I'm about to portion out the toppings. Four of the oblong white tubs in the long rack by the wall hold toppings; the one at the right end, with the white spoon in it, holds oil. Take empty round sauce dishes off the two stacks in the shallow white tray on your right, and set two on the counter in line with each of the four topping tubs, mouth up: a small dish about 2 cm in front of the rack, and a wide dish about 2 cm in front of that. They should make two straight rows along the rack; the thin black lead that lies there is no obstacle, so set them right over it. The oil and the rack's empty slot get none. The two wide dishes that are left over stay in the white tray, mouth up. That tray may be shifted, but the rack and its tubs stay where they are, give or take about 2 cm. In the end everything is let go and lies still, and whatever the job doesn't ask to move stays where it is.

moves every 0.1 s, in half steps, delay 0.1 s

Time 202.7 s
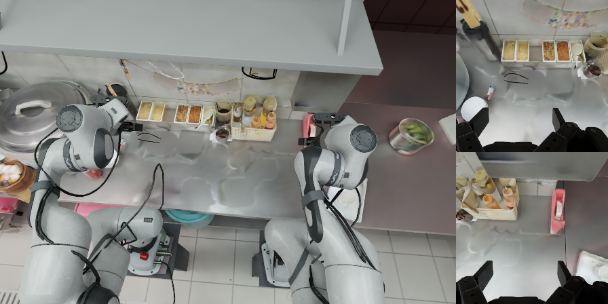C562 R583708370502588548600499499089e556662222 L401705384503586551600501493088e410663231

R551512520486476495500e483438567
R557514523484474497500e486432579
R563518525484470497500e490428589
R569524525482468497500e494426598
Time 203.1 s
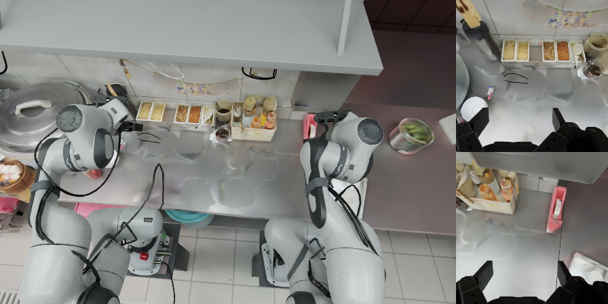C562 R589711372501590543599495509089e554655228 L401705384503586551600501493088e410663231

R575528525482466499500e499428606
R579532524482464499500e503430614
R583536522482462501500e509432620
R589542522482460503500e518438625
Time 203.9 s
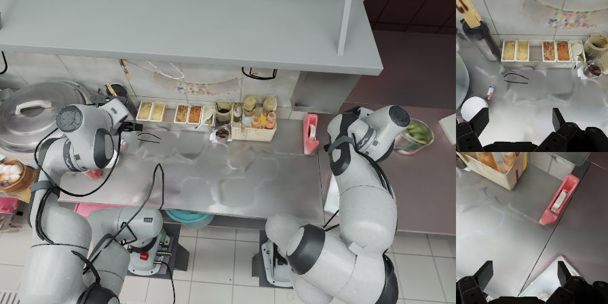C562 R611725376491596527590496544089e555639257 L401705384503586551600501493088e410663231

R602566507492458510500e560474633
R602570503494456510500e566482629
R602574499497458512500e572492627
R602576495499458512500e577500621
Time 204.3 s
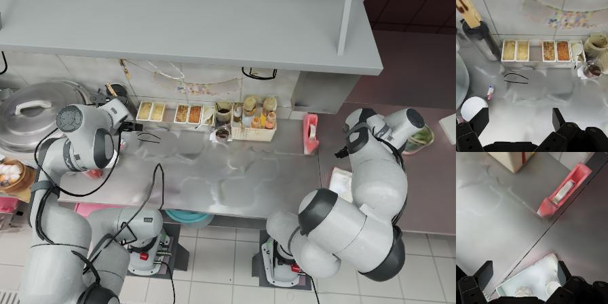C562 R626736375484596521579500561089e562635274 L401705384503586551600501493088e410663231

R600578492501460512500e583508614
R598580488503460514500e585516606
R591582482505462514500e586522596
R587582480509464514500e586528588
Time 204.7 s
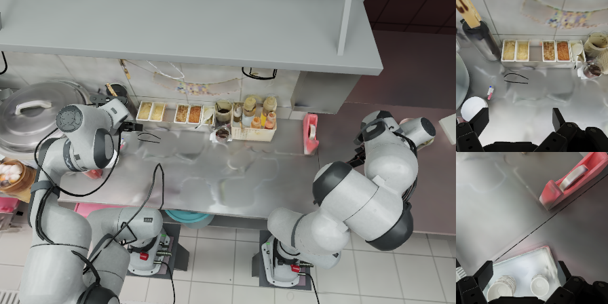C562 R639749372476596516565504575089e573636289 L401705384503586551600501493088e410663231

R581580476509466514500e586532578
R575576475511468514500e581536568
R569570475511470512500e579538561
R563566477513474511500e572538553
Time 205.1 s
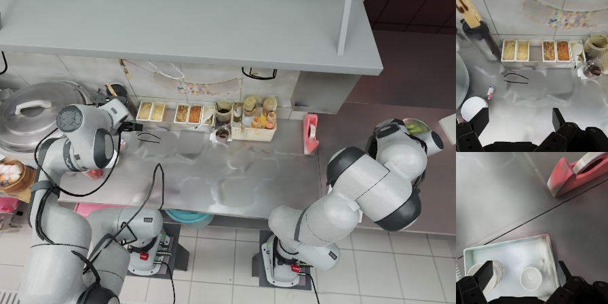C562 R651763366469594514552505585089e584640300 L401705384503586551600501493088e410663231

R555558478512476509500e566538545
R547552480512478509500e560536537
R541544482510480510500e553532530
R533534486510484508500e545528522
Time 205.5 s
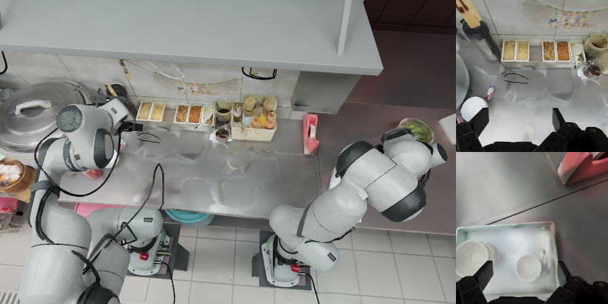C562 R658774361465593513542503591089e593645306 L401705384503586551600501493088e410663231

R528522493510488508500e535524516
R518510499508492506500e525516511
R512500505508494506500e514510507
R508492508506496504500
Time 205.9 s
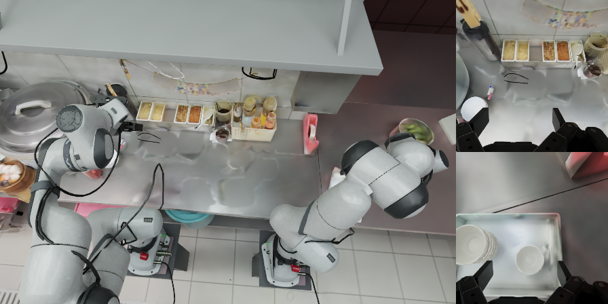C562 R661779359462592513537502593089e597648308 L401705384503586551600501493088e410663231

R506488508506498504500
R504488506506498504500
R504490506506498504500
R504492504
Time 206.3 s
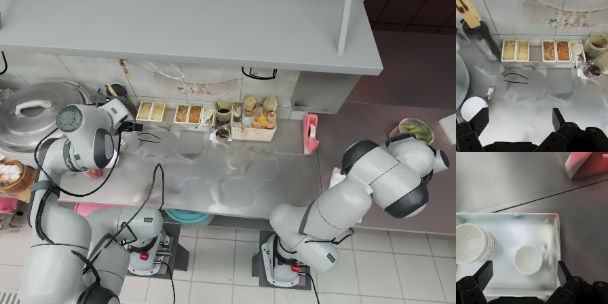C562 R661779359462591514537501593089e598648309 L401705384503586551600501493088e410663231

R504496502
hold
hold
hold
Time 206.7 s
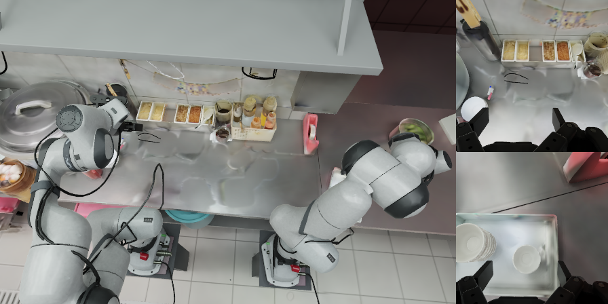C562 R662778360461591515536500593089e598648309 L401705384503586551600501493088e410663231

hold
hold
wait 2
R500508498500500500494
R500516498500500500494
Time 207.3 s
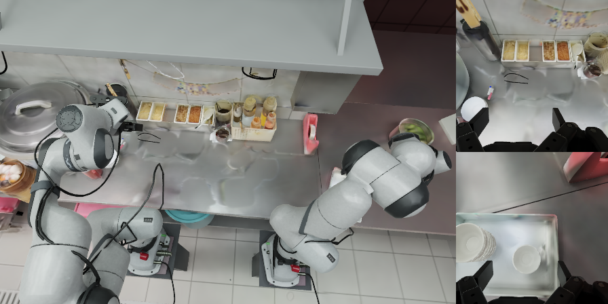C562 R662778360460591515536500593088e598648309 L401705384503586551600501493088e410663231

R500534496500500500495
R500550496
R502564498
R504572500
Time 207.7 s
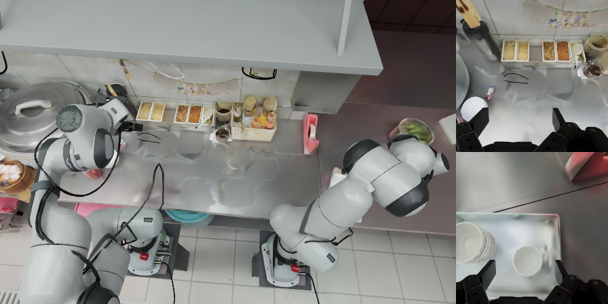C562 R661782359459590515536500593082e600650310 L401705384503586551600501493088e410663231

R504572500
R504572502
R504564504
R504558506e532524503
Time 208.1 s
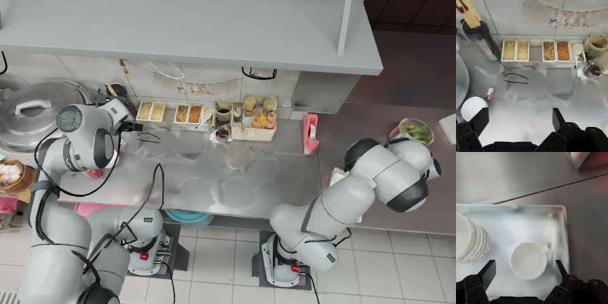C562 R661792358459590515536501593082e604654313 L401705384503586551600501493088e410663231

R506548506e530520497
R508540506
R510530502
R508524502
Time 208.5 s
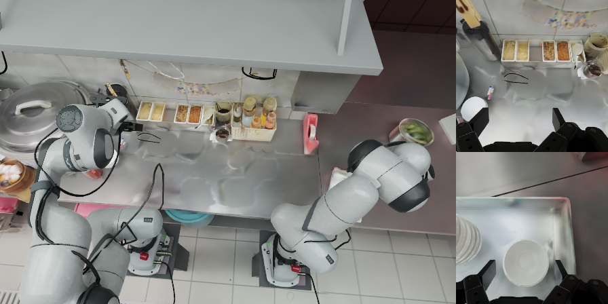C562 R661799359459590516537500593082e607657314 L401705384503586551600501493088e410663231

R506516504
R504510506
R504506506
R506504504
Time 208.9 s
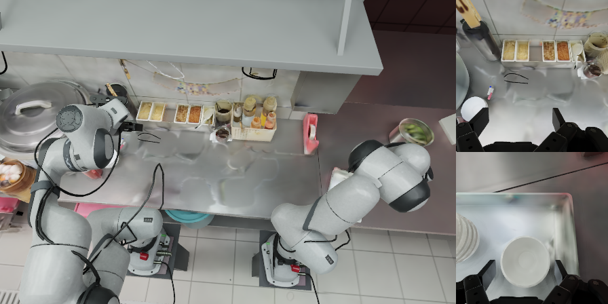C562 R661801359459590516536500593082e609658315 L401705384503586551600501493088e410663231

R504504502498500496460
R502502498498500498460
R500502494498500498460e507498484
R500500494498500500460e509496482
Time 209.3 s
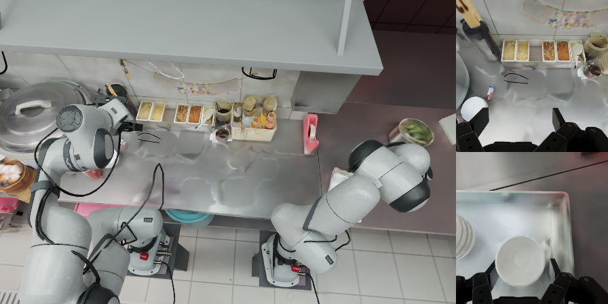C562 R662801360460590516536499593065e609658314 L401705384503586551600501493088e410663231

R498496494498502500460
R498492496498502500460
R496478496496502500460
R496462498496502500460
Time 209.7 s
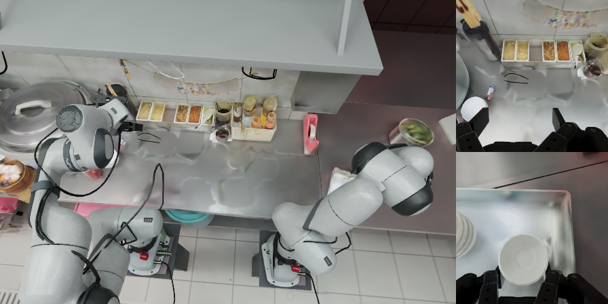C562 R662801359460590516535499594051e610658312 L401705384503586551600501493088e410663231

R496440500
R494420500
R490420500e466460465
R488426499e471464467
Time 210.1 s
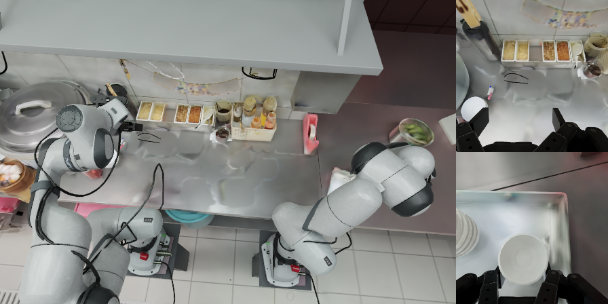C562 R664797359461591515535499594051e609656311 L401705384503586551600501493088e410663231

R484448497
R482466493
R480478493
R480482495
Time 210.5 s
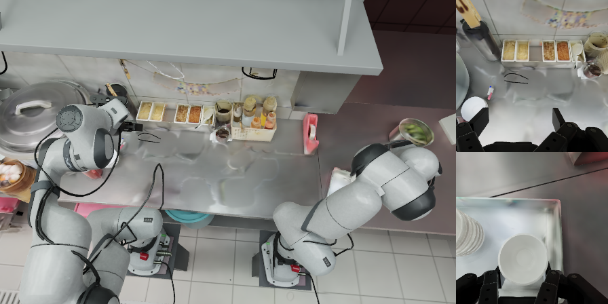C562 R664791360462591516536499593051e607653309 L401705384503586551600501493088e410663231

R480482495
R486482497
R490484496
R494490498
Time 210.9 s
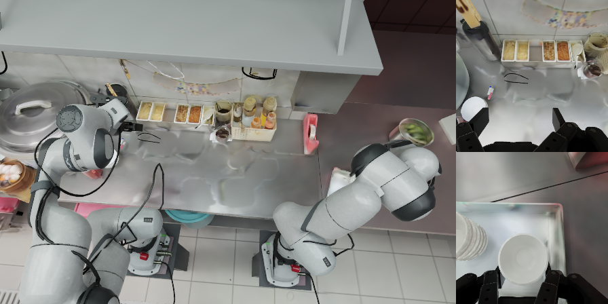C562 R662790359460591515536500593051e606653308 L401705384503586551600501493088e410663231

R498496498
hold
hold
R502504500
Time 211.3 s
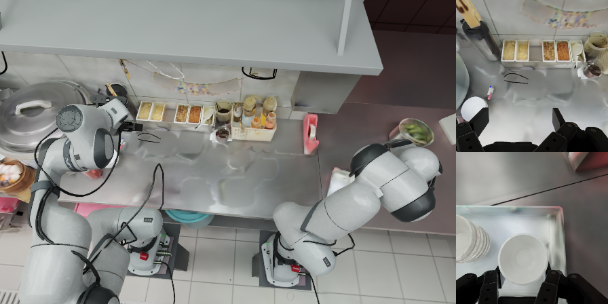C562 R662788359460590515536500593051e605652307 L401705384503586551600501493088e410663231

R504504502
R504504502
R504502502
R504502502
R504502502
R504502502
R494502506
R486502511
R461502526
R436502537
R428502541
R418498546
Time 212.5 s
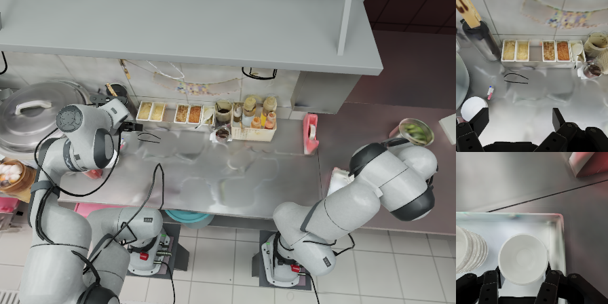C562 R657789362459590514535502594051e604651308 L401705384503586551600501493088e410663231

R414494548504506496490
R412492548504506496490
R410490546504508496490
R408490546504508496490
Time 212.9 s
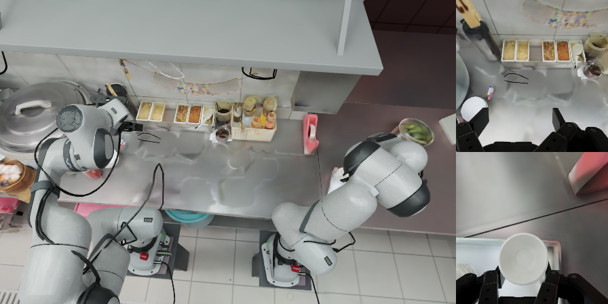C562 R645790369459590513535502594051e600649309 L401705384503586551600501493088e410663231

R410490544504508496490
R410490542504506496490
R410490540504506496490
R410492538504506496490
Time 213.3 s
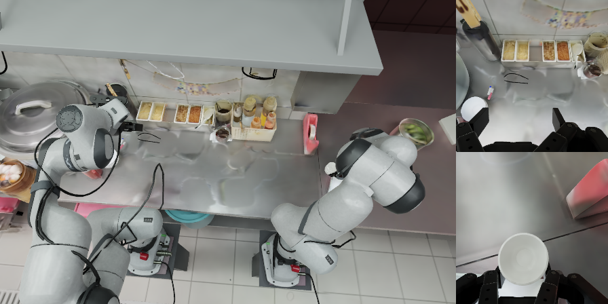C562 R632790376459590514536502593051e594647310 L401705384503586551600501493088e410663231

R407492534502508496490
R407492532502508496490
R409492528502508496490
R407490526504508496490
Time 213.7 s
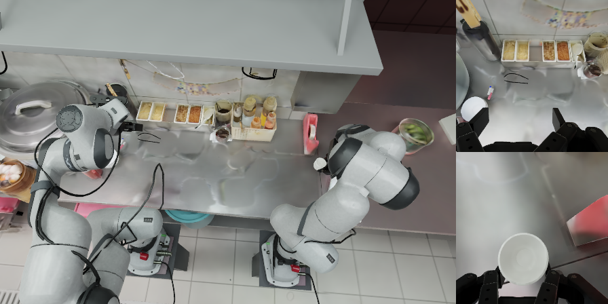C562 R618790382459590514537502593051e589645311 L401705384503586551600501493088e410663231

R407490522504508496490
R407490520504506496490
R407490516504506496490
R407492516504506496490
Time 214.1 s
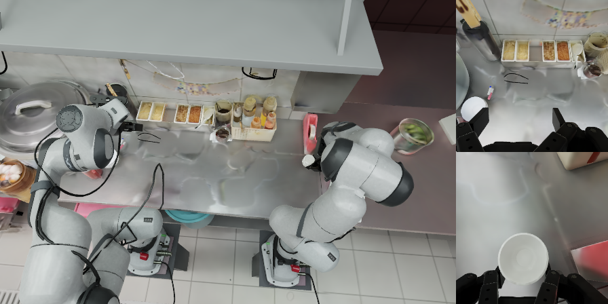C562 R604790386459590515537502593051e584643311 L401705384503586551600501493088e410663231

R409492514502508496490
R408492512502508496490
R408492510502508496490
R410492510504508496490
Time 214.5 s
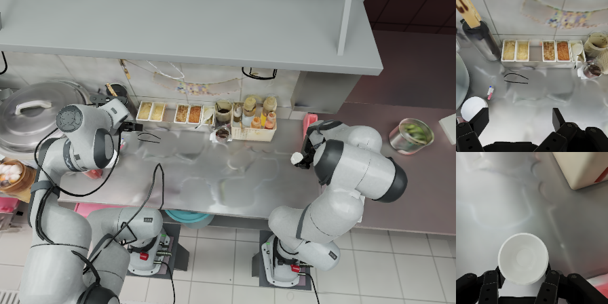C562 R589790389459590515538502592051e579642311 L401705384503586551600501493088e410663231

R410492508504506496490
R410492506504506496490
R412490506502506496490
R412490506502508496490
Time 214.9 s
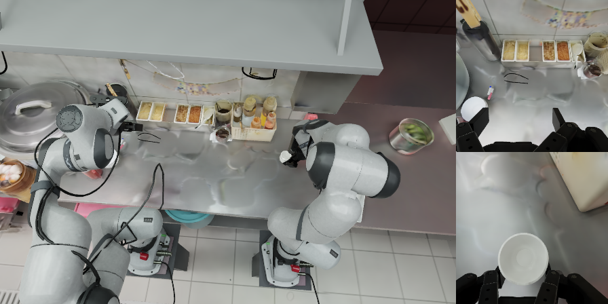C562 R574790391459590515539502592051e574641311 L401705384503586551600501493088e410663231

R412492508502508496490
R412492508504508496490
R412494506504508496490
R412494506504508494490
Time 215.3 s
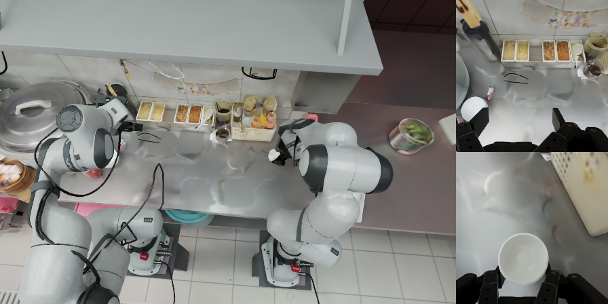C562 R560790393459590516540502592051e570641311 L401705384503586551600501493088e410663231

R416494506502506494490
R414494508502506496490
R414494508502508496490
R416496510504508496490
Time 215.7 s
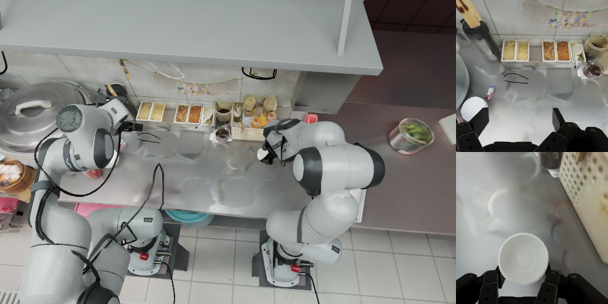C562 R545789395460590516541502591051e566640312 L401705384503586551600501493088e410663231

R414498512504508496490
R412500512502506498490
R413504516502506498490
R411506520502506500490
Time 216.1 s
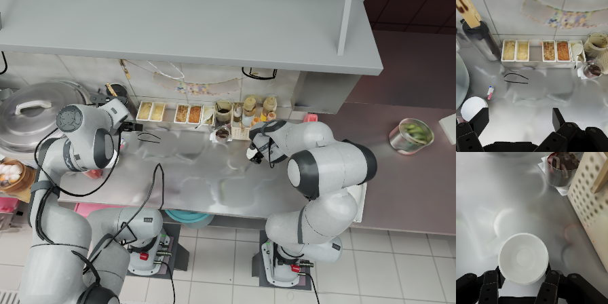C562 R531788395461591517541501591051e562641312 L401705384503586551600501493088e410663231

R409506524502506500490
R409508524502506500490
R409508526502506500490
R407508526
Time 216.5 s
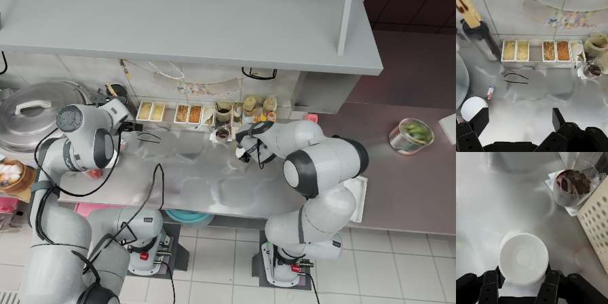C562 R517788397461590517542501591051e559642315 L401705384503586551600501493088e410663231

R409510526
R409510526
R407510526
R411512526
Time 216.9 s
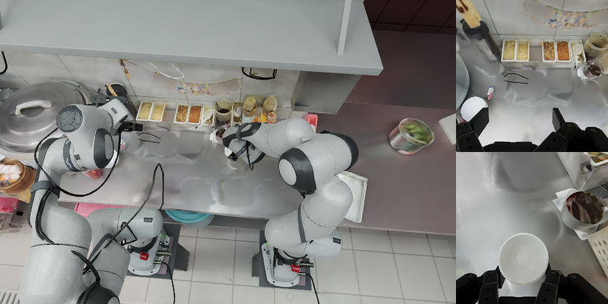C562 R502788398461590517542501591051e556644319 L401705384503586551600501493088e410663231

R411514528
R411514530
R413514532
R411516534
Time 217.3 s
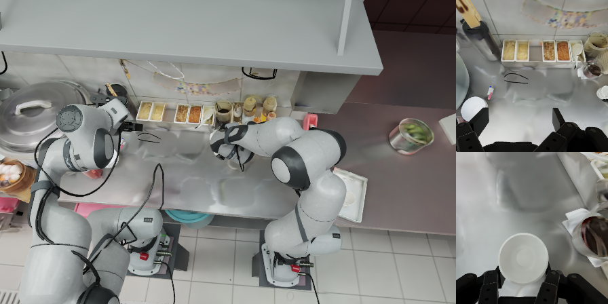C562 R488788400461590516542502591051e551647323 L401705384503586551600501493088e410663231

R411516534504504498490
R411516534504504498490
R411518534
R410518536
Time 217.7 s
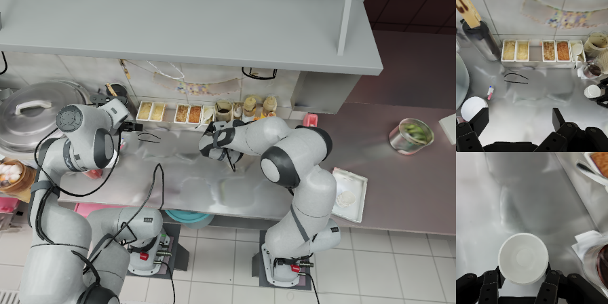C562 R474788402461590516542502591051e544650326 L401705384503586551600501493088e410663231

R412518536
R410522536
R413526534
R427526531
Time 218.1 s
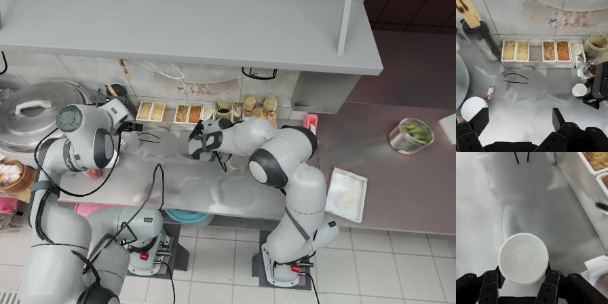C562 R460789405461590518543501590051e536654328 L401705384503586551600501493088e410663231

R443536527
R459540524
R473538521
R485538519
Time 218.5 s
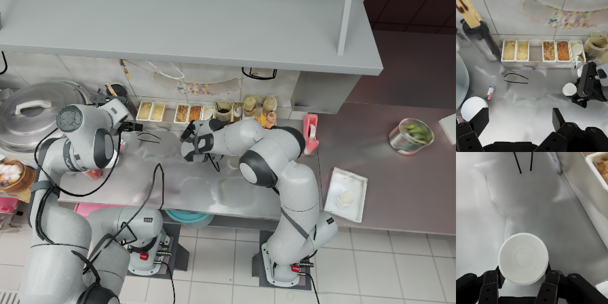C562 R451793407461590518543501590051e530659330 L401705384503586551600501493088e410663231

R491536516
R495532514
R497526514
R497524514
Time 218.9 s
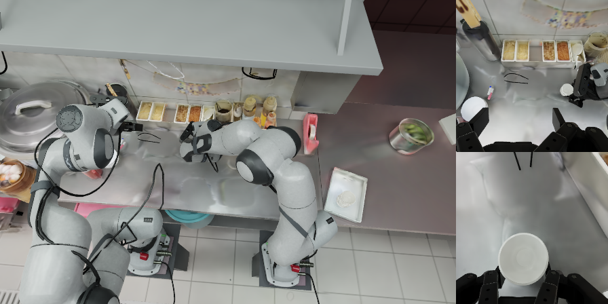C562 R450797408461591517543502590051e528662333 L401705384503586551600501493088e410663231

R499526514
R499524514
R499524514
R499522512
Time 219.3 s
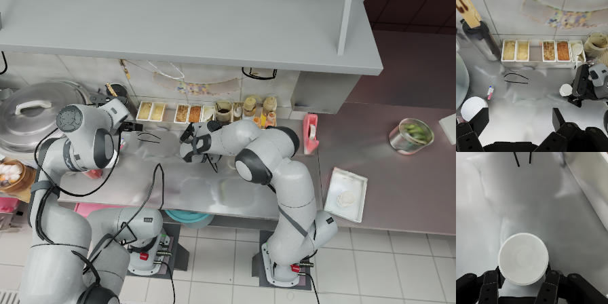C562 R450799408461591516544503590051e528663334 L401705384503586551600501493088e410663231

R499518512
R497514512
R497510512
R497508512
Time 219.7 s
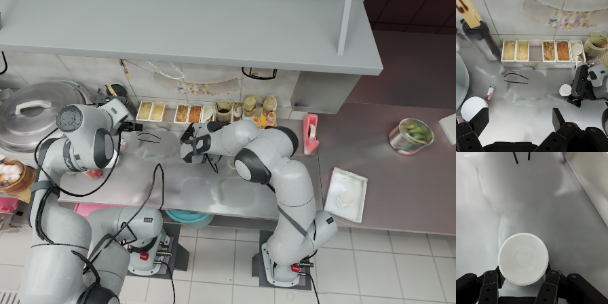C562 R450801408461591516544502590051e527664335 L401705384503586551600501493088e410663231

R496508510
R498508510
R498508508
R498508506
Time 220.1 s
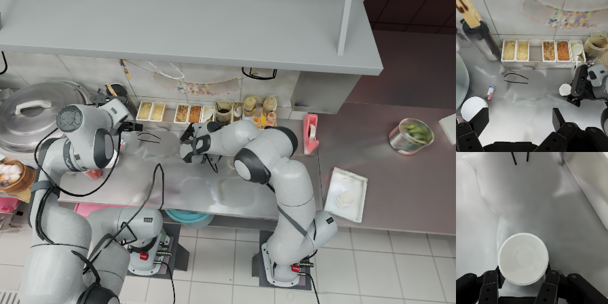C562 R450801409461591518544502590051e527665335 L401705384503586551600501493088e410663231

R500504504
R502502504
R504500502
R504498502
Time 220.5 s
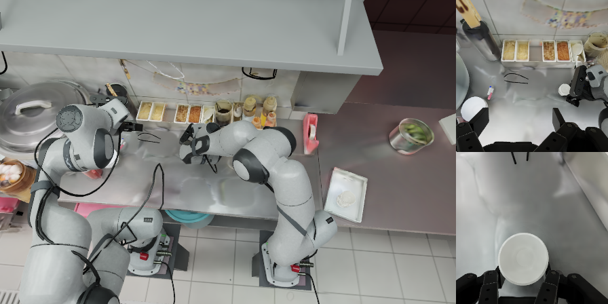C562 R449802409462590519544500590051e526666335 L401705384503586551600501493088e410663231

hold
hold
hold
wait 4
R500498498498500500538
